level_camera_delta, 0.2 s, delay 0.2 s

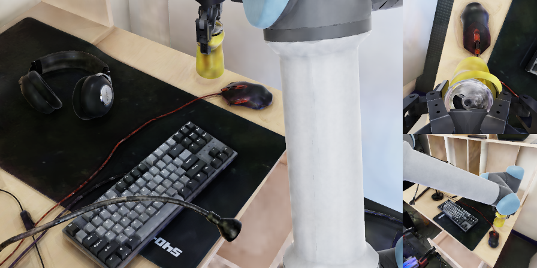R 18 708 962, 0 100 -1, -26 -1 -96, 60. Camera 852, 0 72 69, 100 0 0

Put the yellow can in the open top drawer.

R500493501501500500500
